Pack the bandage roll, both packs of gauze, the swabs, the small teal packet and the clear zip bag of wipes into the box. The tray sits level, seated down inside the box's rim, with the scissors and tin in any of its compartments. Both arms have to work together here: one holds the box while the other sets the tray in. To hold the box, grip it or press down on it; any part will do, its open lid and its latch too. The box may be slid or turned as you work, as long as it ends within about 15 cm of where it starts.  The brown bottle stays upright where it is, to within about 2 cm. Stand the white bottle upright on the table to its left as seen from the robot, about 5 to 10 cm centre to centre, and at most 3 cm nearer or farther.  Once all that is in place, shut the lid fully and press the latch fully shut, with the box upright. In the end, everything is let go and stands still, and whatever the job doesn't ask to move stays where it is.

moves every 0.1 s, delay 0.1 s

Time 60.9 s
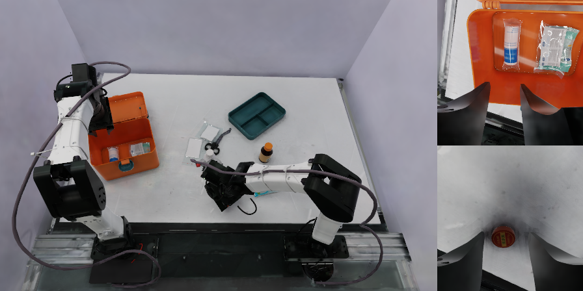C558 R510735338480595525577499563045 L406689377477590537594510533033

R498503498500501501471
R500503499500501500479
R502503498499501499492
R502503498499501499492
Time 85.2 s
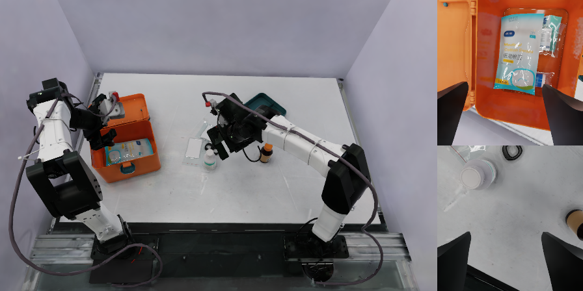C558 R509701370471588536579501561076 L415689378552576539537521409085

R470538499505480503500 L496493500503500503500
R492545493500488499500 L496494500503500503500
R501533494499494498500 L496494501503500502500
R499518497500496499500 L496494500503500502500
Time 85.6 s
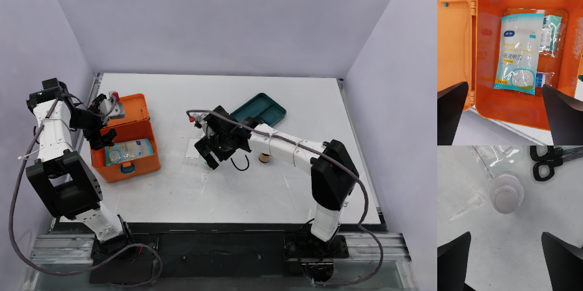C558 R501712368464588532567500574076 L415689378552576539537521409085

R495506500501496501500 L496494500502500502500
R495503500501497502500 L498495500
R496503499501497501500 L499497501
R496504499
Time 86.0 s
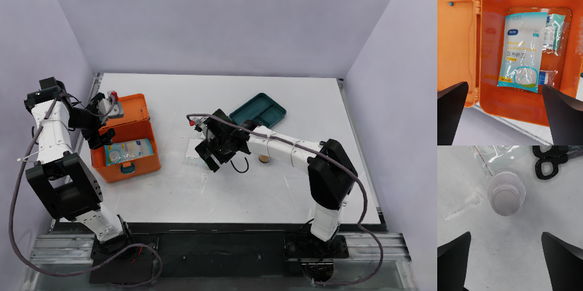C558 R501714368464588532566500575076 L414687378551576541537524410085

R498504498
R499504498
R500503498
hold
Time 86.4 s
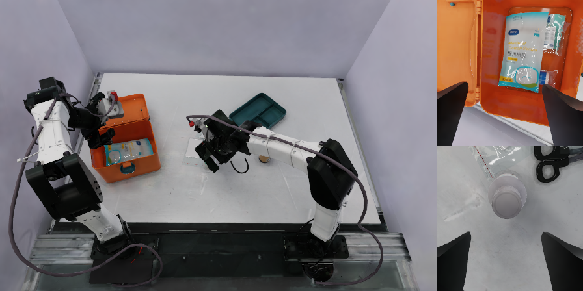C558 R501715368463587532565500576076 L414687378551576541537524410085

hold
L500502499
hold
hold
R490510508500500501500
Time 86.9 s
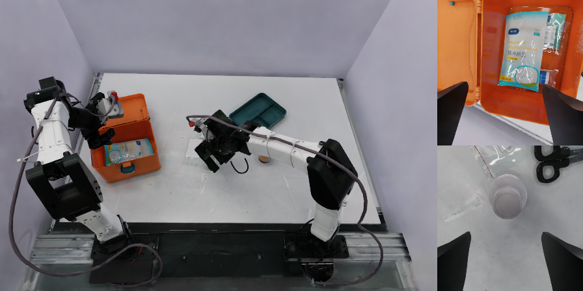C558 R501715368463587532565500576076 L414687378551576541537524410085

R480519517501500503500
R477526519501500502500
R477523520
R479510518503501504500
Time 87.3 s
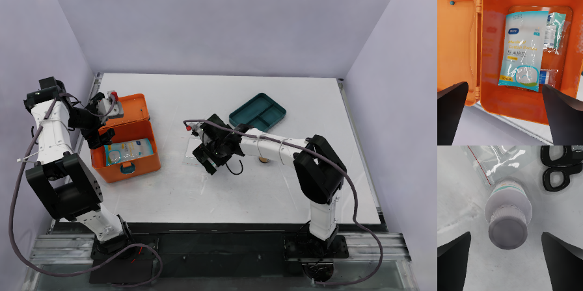C558 R498727370466590528565501576076 L414687378551576541537524410085

R480500518504501504500
R483493515504501504500
R487491511503501504500
R491489508503501503500
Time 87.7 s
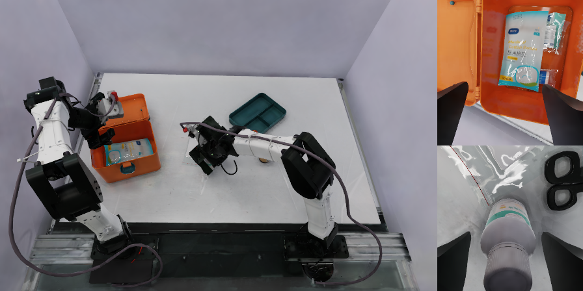C558 R495730372465589529565501576076 L414687378551576541537524410085

R492488507502501503500
R493489507502501503460
R493488507502501503460
R494490505502501502470
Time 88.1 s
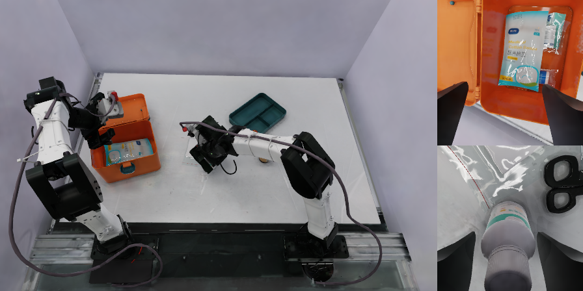C558 R495729373465589530565501576055 L414687378551576541537524410085

R496493503501500502491
R498495502501500501491
R499497501500500500491
R503489497499500498490
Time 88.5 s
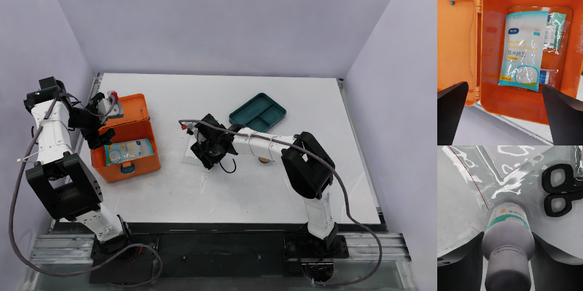C558 R494728374463588531565501576044 L414687378551576541537524410085

R508481493497500496490
R505476496498500498490
R501471500501500501490
R500476501
